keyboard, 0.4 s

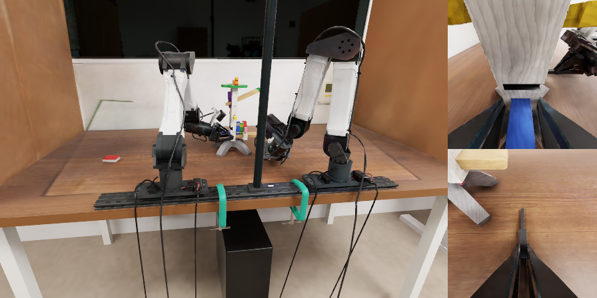R 185 365 874, -6 62 78, 100 0 8, 11. L 26 311 979, 95 29 14, 15 -1 -99, 44. Camera 378, 0 36 93, 100 0 0

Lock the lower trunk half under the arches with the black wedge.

R> d1 r11 x11 L> s1 x12
